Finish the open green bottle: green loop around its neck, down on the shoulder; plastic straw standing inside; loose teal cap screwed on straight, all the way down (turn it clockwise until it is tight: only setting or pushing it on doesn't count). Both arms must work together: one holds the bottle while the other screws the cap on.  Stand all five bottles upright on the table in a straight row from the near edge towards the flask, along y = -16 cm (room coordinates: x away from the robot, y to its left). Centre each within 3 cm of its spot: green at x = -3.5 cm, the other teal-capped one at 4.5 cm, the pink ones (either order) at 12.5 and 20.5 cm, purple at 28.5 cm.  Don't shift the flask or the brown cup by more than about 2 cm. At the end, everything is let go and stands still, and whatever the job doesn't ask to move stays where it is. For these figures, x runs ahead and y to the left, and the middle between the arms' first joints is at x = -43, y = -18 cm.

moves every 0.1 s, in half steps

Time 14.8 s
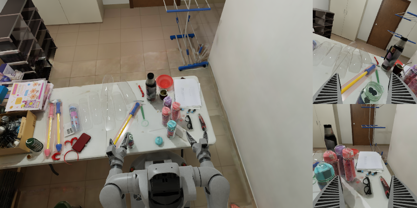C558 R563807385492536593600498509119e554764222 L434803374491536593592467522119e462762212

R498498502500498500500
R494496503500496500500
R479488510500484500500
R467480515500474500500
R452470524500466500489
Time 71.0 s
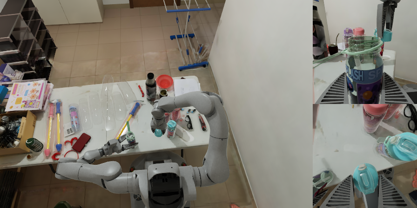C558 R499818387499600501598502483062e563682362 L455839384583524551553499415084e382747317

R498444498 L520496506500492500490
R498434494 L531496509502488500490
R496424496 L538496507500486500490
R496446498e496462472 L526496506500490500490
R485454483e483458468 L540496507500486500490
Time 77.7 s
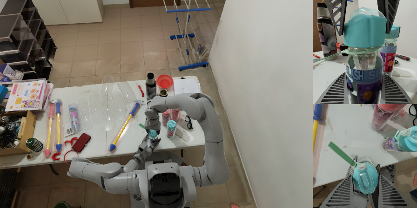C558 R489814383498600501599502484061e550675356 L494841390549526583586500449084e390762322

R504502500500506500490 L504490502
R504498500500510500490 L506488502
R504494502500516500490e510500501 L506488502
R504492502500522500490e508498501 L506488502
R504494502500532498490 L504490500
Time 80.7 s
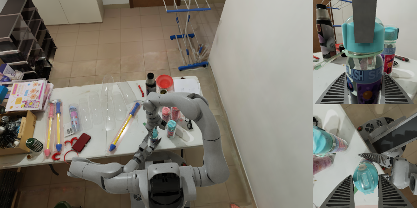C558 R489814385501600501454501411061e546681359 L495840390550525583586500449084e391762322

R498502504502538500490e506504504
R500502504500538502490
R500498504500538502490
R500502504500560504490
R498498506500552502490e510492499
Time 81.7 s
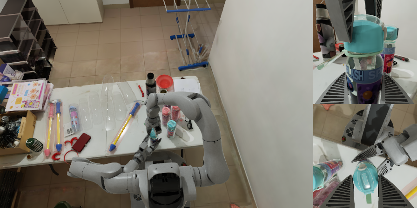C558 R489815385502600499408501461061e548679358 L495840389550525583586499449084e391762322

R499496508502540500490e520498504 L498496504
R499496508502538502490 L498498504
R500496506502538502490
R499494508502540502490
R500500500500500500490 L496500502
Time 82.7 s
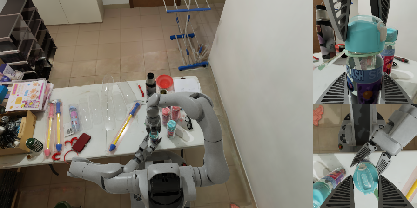C558 R490814385502600499401502490061e550677358 L496839390550524583586499449083e390762322

L496504502
L496504502
L496504502
R500500502500506502490 L496504502
R500500502500510502490 L496504502
R500500502500520500490 L496504504
R500500502502530500490 L496504502
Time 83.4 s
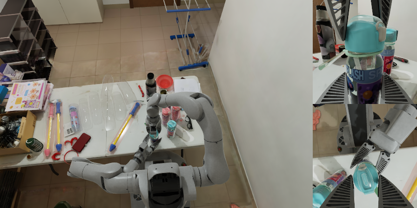C558 R490814385502600498400502500061e550676357 L496839390550524583586499448083e391762322

R500500502502534500490e512498501 L496504502
R498500502500534500490e516502505 L496504502
R498500500500534500490 L496504502500498500460
R496500496500534502490 L496506502500498500460
R497498494500520502490 L496504502500498500460
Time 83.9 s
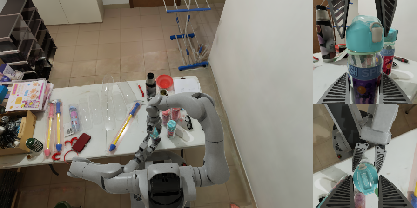C558 R492814386502600498404502529061e551675357 L496839389550524583586499449076e391763322

R494494498 L496502504500498502460
R492496497 L494502503500498502460
R494498496 L494504502500498502460
R494498496 L494504502
R492498497 L494504502
R492498497 L494506502
R492498497 L494506502
R494498496 L494504502
R494498496 L494504502
R492498497 L494506502
R492500497 L494506502
R494500498 L494506502
R494498496 L494506502
R492498497 L494506502
R492500497 L494506502
R494500498 L494506502
R494498498 L494506502
R492498497 L494506502
R492500497 L494506502
R494500498 L492504497500500500524
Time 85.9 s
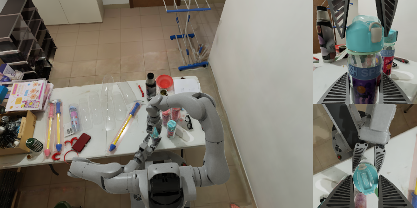C558 R492813386502600498405502530061e552675356 L496839390550523583586499449075e390762322

R494498498 L490504495500500500524
R494500498 L482500478500500502539
R496500498 L479496462498500502521
R496500498500474500490 L468494447498498502510e467488443
R494498500500446500490 L461490439e463484433
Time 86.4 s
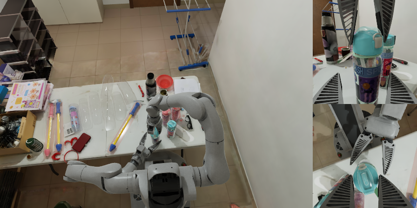C558 R492813386503600499402503518061e552676357 L491835383549522584586500450114e386760315

R492500497500460502490 L468510445
R490502495498458504490e516524519 L468502453496502500500
R492502499500440502490e520532526 L462492447498506500500
R492502495498434502490 L454494450498506502500
R491502493496434504490 L455496462498506502500
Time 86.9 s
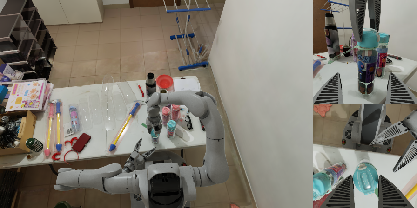C558 R492813386503600500406503467061e554681361 L481833371552524582585499447114e380754305

R491506493494452502490 L466498473
R491510491492470499490 L473498482500502500500
R489512493492476497490 L485502487
R489514493490476497490 L493504489
R489514493490476497490e484554523 L499506490
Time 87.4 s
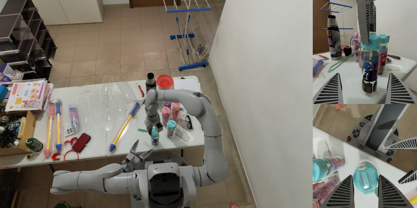C558 R490814386506600495419502442061e551690365 L477832369553523582584499446114e378750301

R489514493490476497490 L501506492
R494512496494486500535 L501506492
R495508494498496502535 L501506492
R492502495500500502530 L501506492
R492500499500500502507 L503506492
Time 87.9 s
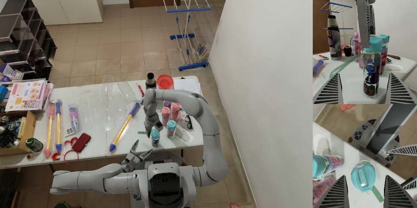C558 R491816385508599492424501435093e550696368 L477832369553523582584499446114e378750300

R492500501 L503506492
R492500501 L500504496
R492500499 L500504496
R492488499502500504500 L500504496
R492476501504500504500 L500504496
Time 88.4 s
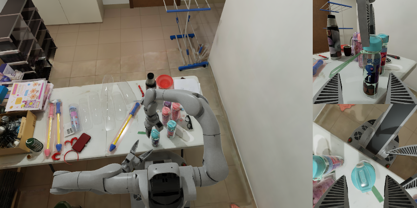C558 R491815384508599492424501435094e551694367 L477832368553523581584499446114e378750301

R490450505509500507500 L500504496e503498514
R490432505511500511500 L500504496e503498516
R489436507509502511500 L501486518
R491454509507502507500 L501492510
R490464505507500507500 L500498504
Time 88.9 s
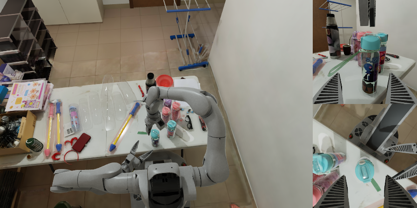C558 R491803384503600499424501435094e556684363 L477833367553524581584499445114e378750302

R490478503506544504500 L500498504
R492490505502590502500 L500498504
R501494518504606498500e510460473
R501494518506604497500e514472479 Le503498518
R503498514504606498500 Le504498520
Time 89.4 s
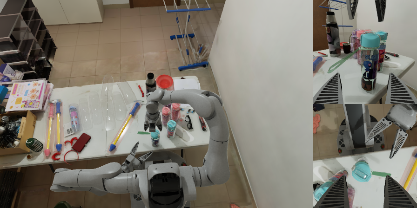C558 R489801384500600497401500510094e558675357 L477834366553525581584498445114e379750303

R503498512504606498500 L501488516
R509498515504606496500 L499494508
R509498515504606496500e488498497
R507498513504604496500e487512509
R511504509500606496500
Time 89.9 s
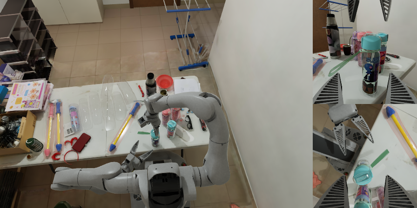C558 R489800384498600497453502588094e555672354 L477833368553524581584499445114e379750305

R511504511500606496500 Le505498516
R509502511502604496500 Le504498520
R513502509502560496500e495522516 L503490512
R517502507502520496500e511516515 L502494506
R529504508502516502500
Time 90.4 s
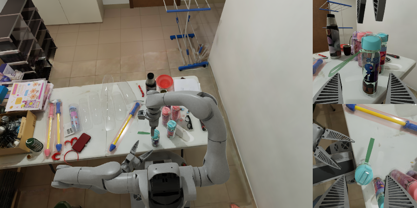C558 R491801385497600499509501600094e554675356 L477833368553524581584499445114e380750307

R541504513503522506500
R555504521505530508500
R556502525507534511500 Le505498516
R560500525509534513500 Le505498518
R560498525509534513500e594500484 L503492510
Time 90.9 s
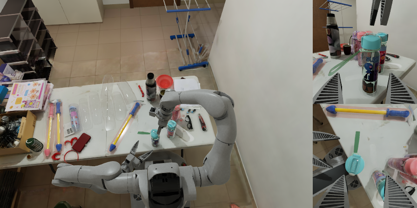C558 R504802389489599505537499593094e571673354 L477833367553524581584499445114e380750309

R558498525507536513500e592506481 L502496504
R560502523507536513500
R556500523507534513500
R547498520507528511500
R535496517505522506500
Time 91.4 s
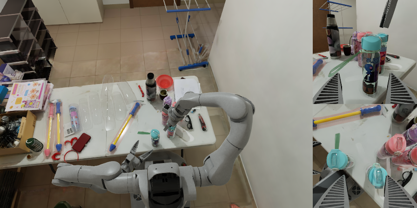C558 R518804394482597514562500578094e590674348 L477833368553524581584499445114e380750310

R529496512503518506500 Le503498512
R527498512504514504500e540514483 Le503498512
R523500510504512504500 L502494506
R520500506504510504500 L500498504
R516500505502508502500
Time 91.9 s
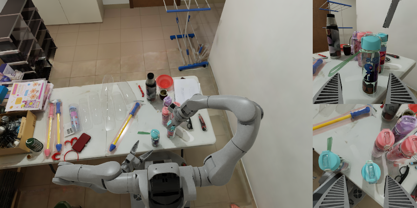C558 R523804396479596519570501571094e598677344 L477833367553524581584499445114e381750311

R511498507502508500500
R515500507502508500500
R516500505502506502500
R514500505502506502500
R511498507
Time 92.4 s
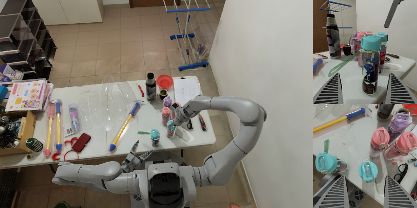C558 R526804397478595521574503567094e601677343 L477833368553524581584499445114e381750311

R510498505
R508500503
R508500503
R508500503
R506500502
R506500502
R506502500
R506502500
R506500502
R506500502
R506500502
R506500500
R506500500
R506500502
R506502502
R506502502
R506500500
R506500500
R506502502
R506502502
R506500502
R506500500
R506502500
R506502502
R506500502
R506500502
R506504502
R506508504
R503526510502502498500
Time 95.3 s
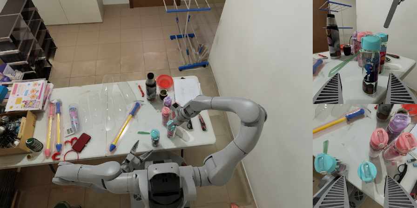C558 R526804398478595521575502566094e601678343 L477833368553524581584499445114e381750311

R499542516
R499554514500500496496
R497558514
R497536508e498530524
R498528506e503528518
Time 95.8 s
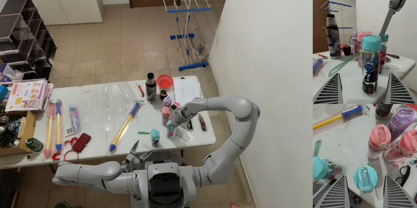C558 R524815401479595522576501566090e599683349 L477833368553524581584499445114e381750311

R500534506
R500528504
R500514504
R500504504502498498494
R502502504502498498494
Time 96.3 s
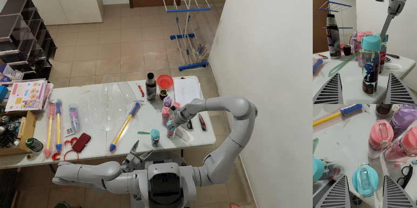C558 R524819402479595522576501566086e599686352 L477833368553524581584499445114e381750311

R502500502500498500488
R500500500500498500488
R502502500500500498488
R504502498500500498488
R502502498500500498488
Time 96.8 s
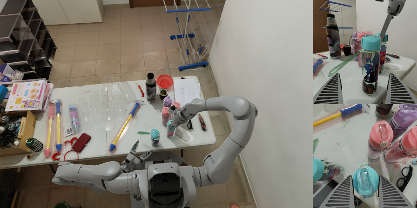C558 R524819402479595522575501566062e599687352 L477833368553524581584499445114e381750311

R502502500500498498488
R502502500500498498488
R500502498500498500488
R500502498500498500494
R502502498500500498494
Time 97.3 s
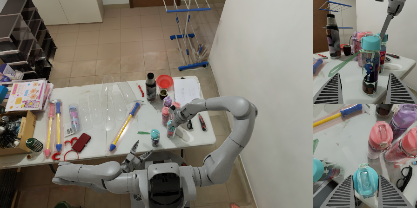C558 R524819402479595522575501566060e599686352 L477833368553524581584499445114e381750311

R502488496500500498494
R502474498500498498504
R502462500
R500462500
R500474502
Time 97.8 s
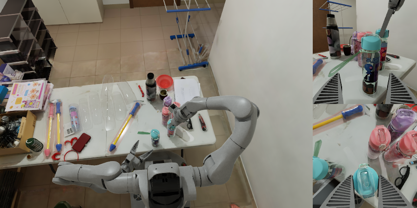C558 R524813402480595522575501566060e599684350 L477833368553524581584499445114e381750311

R502488502
R502496500
hold
hold
R496498500
R490498503
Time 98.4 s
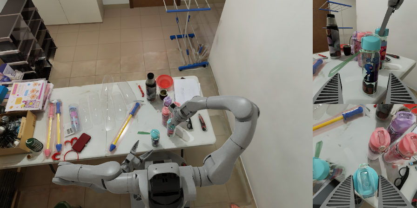C558 R523812402479595522575501566060e598683350 L477833368553524581584499445114e381750311

R465500507
R443502511500498500500
R435506513
R433508513500496498500
R443510509
